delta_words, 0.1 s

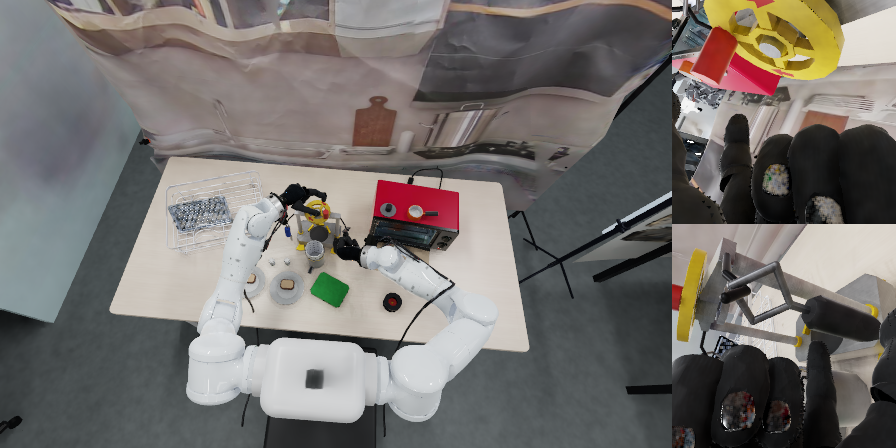R 51 1171 551, 5 64 76, 100 0 -6, 47, tips -19 -125 197, -11 -190 195, -4 -127 90, 6 -125 86, 10 -127 69. L -43 1015 600, 78 57 -27, 32 0 95, 39, tips -33 134 191, -26 178 185, -11 134 94, -1 132 79, 10 126 67. Camera 1305, 1 89 46, 100 -1 0

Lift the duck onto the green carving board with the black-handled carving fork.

R right 2 down 9 away 9 tipaway 0 close 4t500500500l500500500 L right 0 tipaway 0 open 2t500500500i500500500
